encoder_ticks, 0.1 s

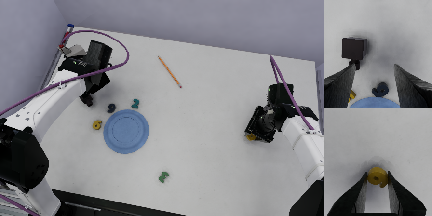R joints 2 116 85 -48 3 20, 389 -291 38, 19 -6 -98, 32 95 0, 33. L joints -8 116 93 -48 -34 -51, 445 322 88, 35 52 -78, 78 -62 -6, 58. Camera 145 1 779, 36 7 -93, 19 -98 0
2069,3368,3011,1503,2080,2278,33,1957,3368,3109,1503,1656,1463,58

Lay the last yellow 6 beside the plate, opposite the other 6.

2135,3329,3001,1494,2126,2404,0,2007,3377,3116,1588,1726,1613,58
